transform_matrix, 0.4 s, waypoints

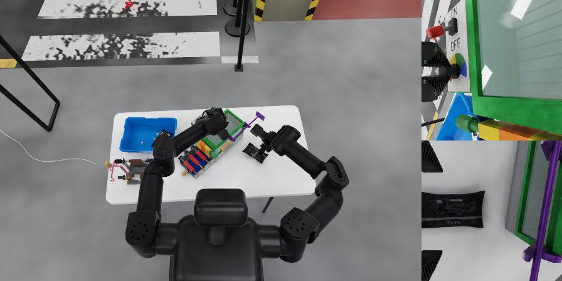R 537 -248 101, 25 18 -95, 79 -61 9, 108. L 663 89 208, 53 41 -74, -62 79 0, 12. Camera -93 15 1377, 47 1 -88, 1 -100 -1
right matrix: 0.567 0.787 0.246 0.537 0.771 -0.611 0.179 -0.248 0.291 0.088 -0.953 0.101; gripper: 0.108
left matrix: -0.581 -0.618 0.530 0.663 -0.460 0.786 0.413 0.089 -0.672 -0.004 -0.741 0.208; gripper: 0.012

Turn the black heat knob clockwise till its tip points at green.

right matrix: 0.567 0.787 0.245 0.537 0.771 -0.611 0.180 -0.248 0.292 0.087 -0.953 0.101
left matrix: -0.588 -0.614 0.527 0.662 -0.460 0.789 0.407 0.089 -0.666 -0.003 -0.746 0.206; gripper: 0.000
